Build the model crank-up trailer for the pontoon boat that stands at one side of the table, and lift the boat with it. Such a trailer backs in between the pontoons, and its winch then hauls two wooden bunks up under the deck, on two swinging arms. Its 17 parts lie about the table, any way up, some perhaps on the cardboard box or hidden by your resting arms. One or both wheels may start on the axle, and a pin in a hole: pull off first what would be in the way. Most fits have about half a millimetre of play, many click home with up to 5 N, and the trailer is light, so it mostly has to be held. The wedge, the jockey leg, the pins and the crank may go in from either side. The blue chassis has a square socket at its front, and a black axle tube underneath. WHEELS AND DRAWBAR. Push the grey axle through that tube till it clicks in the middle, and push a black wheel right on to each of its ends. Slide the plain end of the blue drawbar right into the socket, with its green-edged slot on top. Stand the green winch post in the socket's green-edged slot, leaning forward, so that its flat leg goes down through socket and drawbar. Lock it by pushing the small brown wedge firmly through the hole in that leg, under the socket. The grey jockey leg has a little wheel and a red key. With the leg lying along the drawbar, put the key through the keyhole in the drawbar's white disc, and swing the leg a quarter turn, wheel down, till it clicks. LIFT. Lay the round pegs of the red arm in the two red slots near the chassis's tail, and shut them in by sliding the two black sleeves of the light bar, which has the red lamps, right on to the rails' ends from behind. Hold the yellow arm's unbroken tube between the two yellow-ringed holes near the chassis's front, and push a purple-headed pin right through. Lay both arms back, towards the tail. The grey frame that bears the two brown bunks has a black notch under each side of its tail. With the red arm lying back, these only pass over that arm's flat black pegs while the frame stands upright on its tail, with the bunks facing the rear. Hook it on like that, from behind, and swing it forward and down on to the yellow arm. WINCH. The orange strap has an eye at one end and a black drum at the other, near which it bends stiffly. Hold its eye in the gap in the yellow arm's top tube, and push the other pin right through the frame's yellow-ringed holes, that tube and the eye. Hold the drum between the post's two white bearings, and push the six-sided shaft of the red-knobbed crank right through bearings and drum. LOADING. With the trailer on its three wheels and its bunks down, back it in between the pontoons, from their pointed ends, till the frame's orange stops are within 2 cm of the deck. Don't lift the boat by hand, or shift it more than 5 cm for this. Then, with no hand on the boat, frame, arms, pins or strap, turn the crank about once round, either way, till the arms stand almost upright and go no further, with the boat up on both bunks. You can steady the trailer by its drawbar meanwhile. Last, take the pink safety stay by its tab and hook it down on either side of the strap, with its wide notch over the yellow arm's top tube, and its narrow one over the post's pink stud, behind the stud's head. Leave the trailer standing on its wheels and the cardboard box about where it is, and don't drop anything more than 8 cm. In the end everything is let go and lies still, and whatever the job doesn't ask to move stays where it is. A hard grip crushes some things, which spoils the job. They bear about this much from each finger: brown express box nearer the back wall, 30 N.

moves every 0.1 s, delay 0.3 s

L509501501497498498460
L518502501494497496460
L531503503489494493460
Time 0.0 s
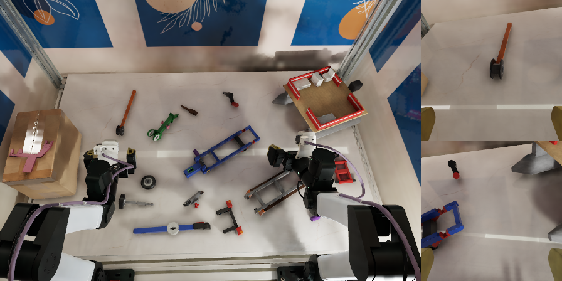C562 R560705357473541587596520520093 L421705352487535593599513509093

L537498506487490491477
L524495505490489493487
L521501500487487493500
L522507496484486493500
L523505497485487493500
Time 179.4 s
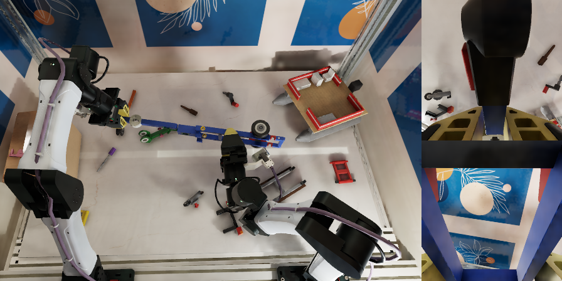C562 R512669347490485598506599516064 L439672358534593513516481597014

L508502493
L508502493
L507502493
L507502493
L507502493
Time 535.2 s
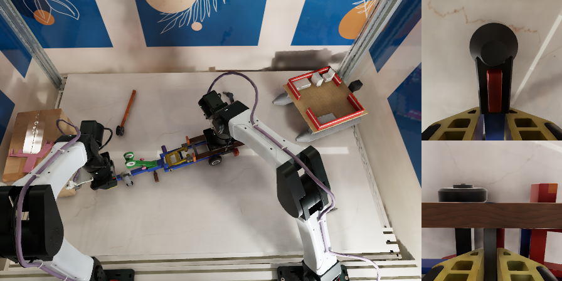C562 R506710360492597523594499534009 L420717330506600502465500594014

hold
R500501501500500500514
R500501501500500500512
R500501501500500500509
hold
R502501502
R502500501
R502490499
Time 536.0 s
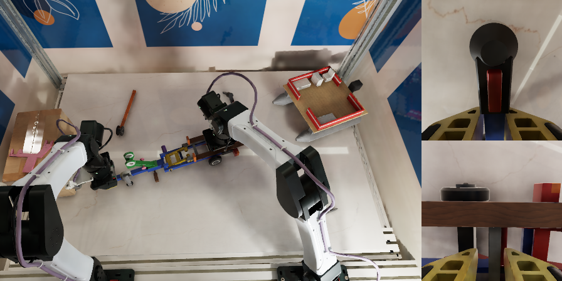C562 R505710360492597523594499535020 L420717330506600502465500594014

R503480496
R504467494
R504454493
R505449493
R505450492
R507463490
R507475489
R508486488497501498500
R506487490
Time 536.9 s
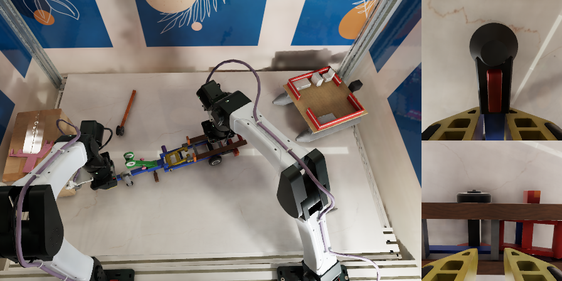C562 R504699361491596525594500535020 L420717330506600502465500594014

R504486493
R503485494
R503487495
R502490496
R501491498
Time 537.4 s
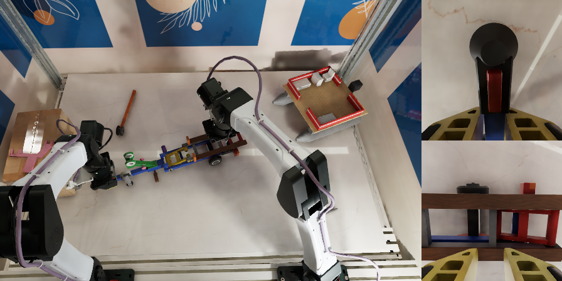C562 R506697360493597523594499535020 L420717330506600502465500594014

R500491499
R500494501
R500497501
hold
hold
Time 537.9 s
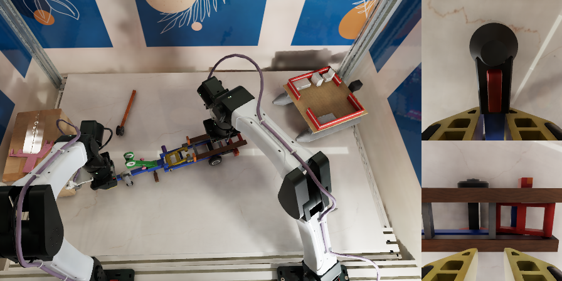C562 R506694358493597522594499534020 L420717330506600502465500594014

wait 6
L507497499500499500509
L514494498500499501500
L522494497500498501500
L525494495499497501500
L520494493499497501500
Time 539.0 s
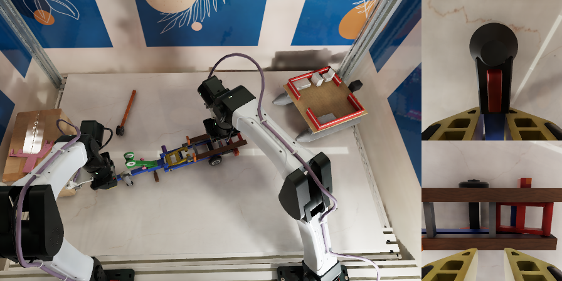C562 R506694358493597523594499534020 L421717330506600502464500593014

L517495492498496500500
L514495492498497500500
L512495493498497501500
L511495493498498501500
L509495494498501500500
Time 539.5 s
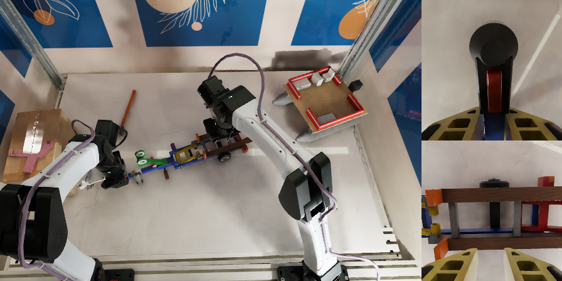C562 R506694358493597523594499534020 L429717331505600504462498592014

L506495495
L504495495
L503495495
L503495495
L503495495
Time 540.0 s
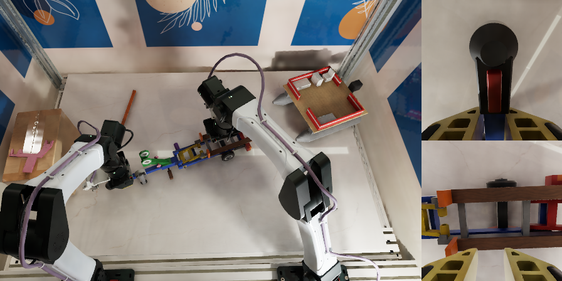C562 R506694358493597523594499534020 L432717330505600504460499592014

L503495495
L502495495
L500495496
L500496497
L500496499
L500496500
